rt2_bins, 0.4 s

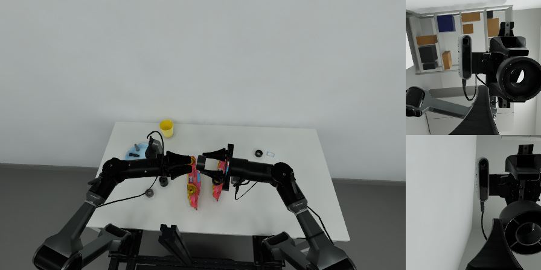R 171 -28 432, 13 99 -6, -99 13 -9, 46. L 168 27 428, 13 -99 0, -8 -1 100, 65. Camera -134 -39 1023, 57 3 -82, 5 -100 -1

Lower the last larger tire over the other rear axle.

0 128 128 128 129 128 128 164 127 127 128 129 128 125 87
